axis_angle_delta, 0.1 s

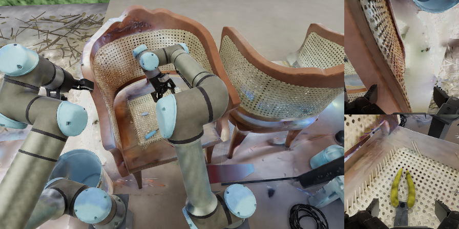R 531 -21 141, -37 -44 -82, -76 65 0, 87. L 378 324 424, 48 -1 -88, 1 100 -1, 88. Camera -138 -31 992, 56 0 -83, -2 -100 -2

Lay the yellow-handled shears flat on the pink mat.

right position: -0.1 -0.3 -0.3; rotation: -0.13 -0.95 0.30 0.1
